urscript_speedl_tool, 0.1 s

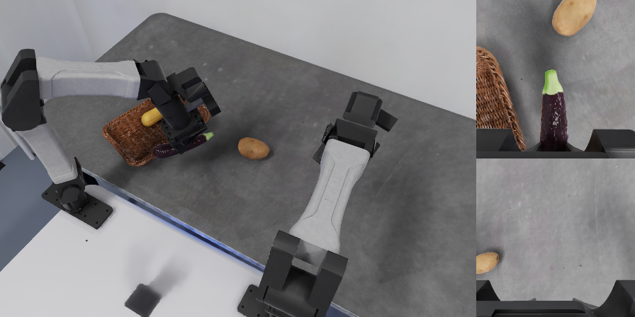R 216 692 471, 23 83 51, 79 14 -59, 47. L -158 783 608, 25 96 14, 43 2 -90, 26. Camera 895, 0 81 59, 100 0 0

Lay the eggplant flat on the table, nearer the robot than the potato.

speedl(in_tool([0.000, 0.000, 0.000, 0.00, 0.00, 0.00]), a=5) # right
rq_move(93) # right
speedl(in_tool([0.048, 0.132, 0.010, -0.20, 0.04, 0.67]), a=5) # left
rq_move(255) # left
